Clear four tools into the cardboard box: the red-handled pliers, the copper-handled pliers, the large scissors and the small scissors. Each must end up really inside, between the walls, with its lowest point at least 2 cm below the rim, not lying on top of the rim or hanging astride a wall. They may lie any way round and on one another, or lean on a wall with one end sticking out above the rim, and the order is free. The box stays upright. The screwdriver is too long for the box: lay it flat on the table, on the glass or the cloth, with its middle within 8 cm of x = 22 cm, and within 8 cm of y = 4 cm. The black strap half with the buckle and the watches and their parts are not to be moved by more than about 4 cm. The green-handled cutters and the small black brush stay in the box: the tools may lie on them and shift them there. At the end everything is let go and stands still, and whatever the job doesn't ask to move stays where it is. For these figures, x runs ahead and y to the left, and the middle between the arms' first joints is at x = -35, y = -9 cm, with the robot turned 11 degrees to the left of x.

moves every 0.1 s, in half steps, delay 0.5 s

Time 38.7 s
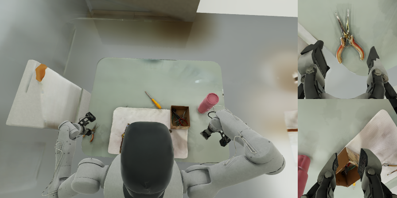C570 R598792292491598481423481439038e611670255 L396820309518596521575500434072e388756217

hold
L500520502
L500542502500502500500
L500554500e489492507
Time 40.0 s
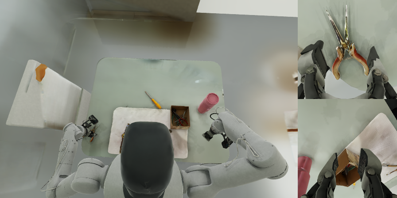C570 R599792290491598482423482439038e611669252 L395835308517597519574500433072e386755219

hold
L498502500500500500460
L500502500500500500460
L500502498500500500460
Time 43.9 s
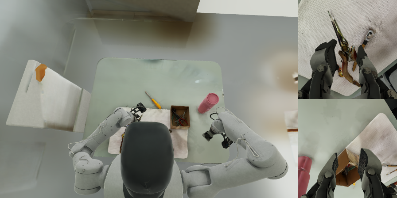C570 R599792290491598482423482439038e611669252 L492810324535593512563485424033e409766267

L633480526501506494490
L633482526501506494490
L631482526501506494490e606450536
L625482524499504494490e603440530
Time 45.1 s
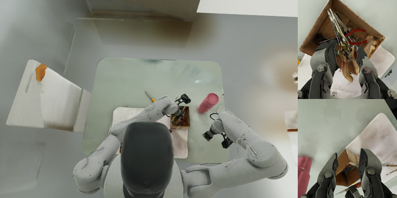C570 R599792290491598482423482439038e611669252 L562803336547588506553477418033e464748289

L502496504
L502496502
hold
hold
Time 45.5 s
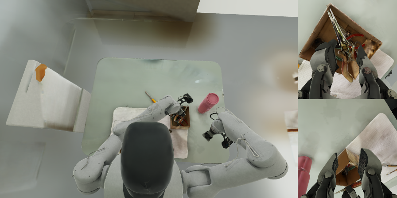C570 R599792290491598482423482439038e611669252 L565803336547588506552477418033e468746289

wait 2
L500520502512504499490
L502542502524506498490
L495572492514506499490
L493584489
L489578495
L493566495
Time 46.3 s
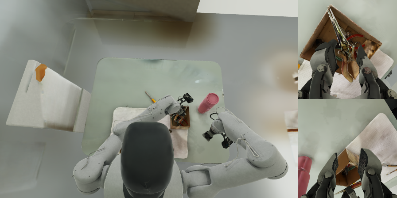C570 R599792290491598482423482439038e611669252 L566802338549587509552480417033e468747289

L497544494
L497534494
L500518496
L498510496e501494506
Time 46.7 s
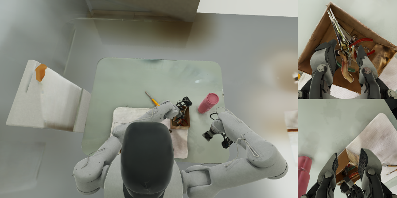C570 R599792290491598482423482439038e611669252 L565814337550586514549485414033e466750287

L498504498e499494506
L494504505
L496502502
hold
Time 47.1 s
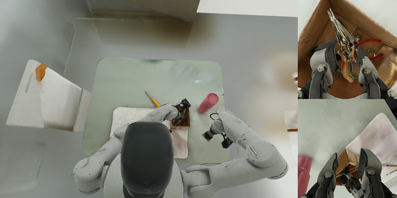C570 R599792290491598482423482439038e611669252 L565822337550586514549485414033e468751285

hold
hold
L500500498500500500524
L500500500500500500524
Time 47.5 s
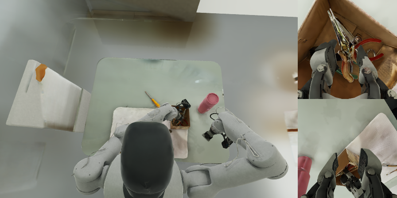C570 R599792290491598482423482439038e611669252 L565823337549586513549485414033e468750286

L500500498500500500521
L500500500500500500506
hold
hold
hold
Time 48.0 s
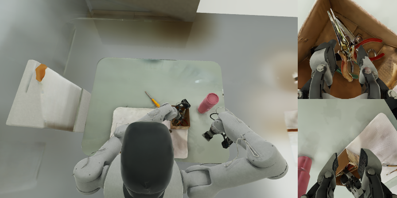C570 R599792290491598482423482439038e611669252 L565823337549586513549485414042e468750286

hold
L502482500
L500464500
L502432502
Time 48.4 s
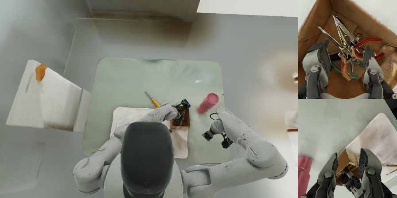C570 R599792290491598482423482439038e611669252 L565823337549586513549485414055e468750286

L500412504
L504406504
L502414504
L500436504
L500454504
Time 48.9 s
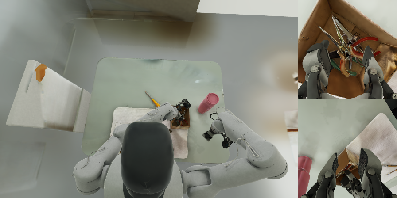C570 R599792290491598482423482439038e611669252 L564817336549586513550485415056e466750287

L498478504
L500490504e497488510
Le497490508
L496500504
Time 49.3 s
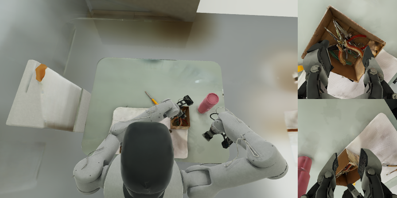C570 R599792290491598482423482439038e611669252 L565800336549586513549485414056e463748290

L496502502
hold
hold
hold
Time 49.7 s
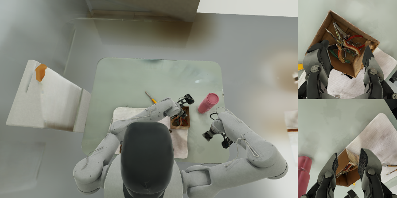C570 R599792290491598482423482439038e611669252 L565797336550586513549485414056e463746292

hold
hold
hold
hold
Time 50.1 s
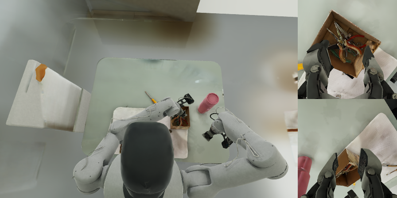C570 R599792290491598482423482439038e611669252 L565798337550586513549485414056e462746292

hold
hold
hold
hold
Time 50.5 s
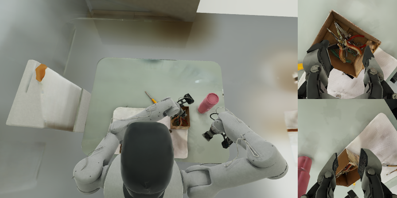C570 R599792290491598482423482439038e611669252 L565798337550586513549485414056e462746292

hold
hold
hold
hold
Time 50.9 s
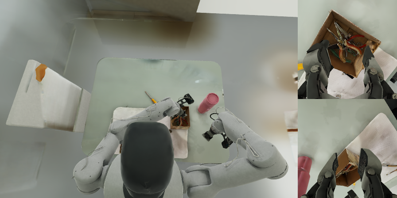C570 R599792290491598482423482439038e611669252 L565798337550586513549485414056e462746292

done
